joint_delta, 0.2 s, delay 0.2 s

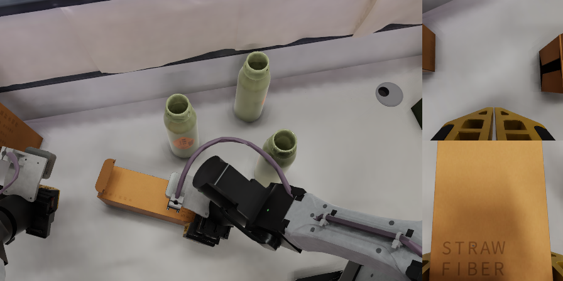R joints 48 80 31 -8 -9 -13, 191 20 40, 25 51 -83, 90 -44 0, 65. L joints 25 66 39 -40 26 45, 252 268 101, 50 -25 -83, -43 -90 1, 0. Camera 46 18 802, 34 -6 -94, -18 -98 0

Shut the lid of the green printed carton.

R502505501489505500493 L405399483400440442500
